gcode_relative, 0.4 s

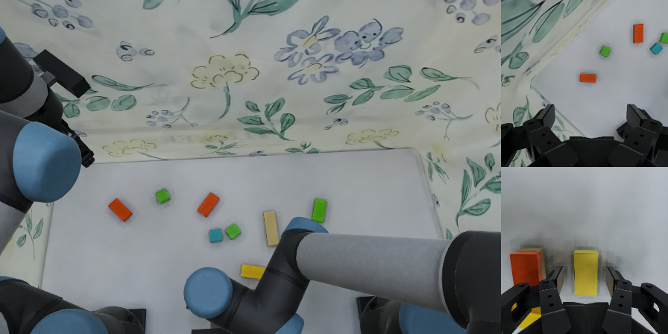R 69 64 25, 0 0 -100, 0 100 0, 50. L 329 308 319, -3 -1 -100, -65 -76 3, 85. Camera 9 -10 931, 40 0 -92, -5 -100 -2

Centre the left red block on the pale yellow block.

T1 G91 G1 X-0.1 Y-0.4 Z16.9 A0.4 B0.1 C0.0 S50.2
